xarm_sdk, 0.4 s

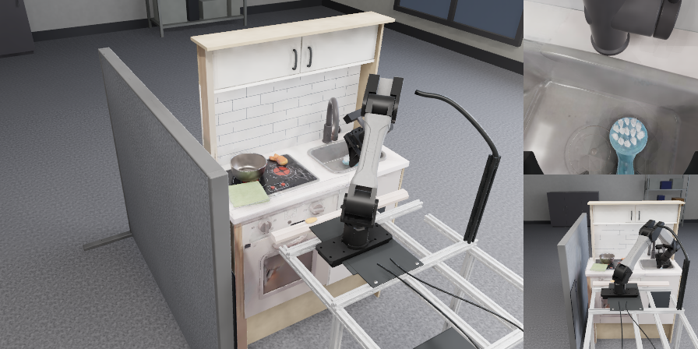R 382 -321 -35, 58 22 -78, 28 -96 -6, 45. Camera -691 665 801, 74 -42 -53, -49 -87 1
arm.set_servo_cartesian([381.8, -321.5, -34.6, -175.8, -38.1, 13.7])
arm.set_gripper_position(517)

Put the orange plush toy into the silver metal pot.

arm.set_servo_cartesian([355.0, -291.8, 49.5, -179.7, -41.9, 14.6])
arm.set_gripper_position(510)
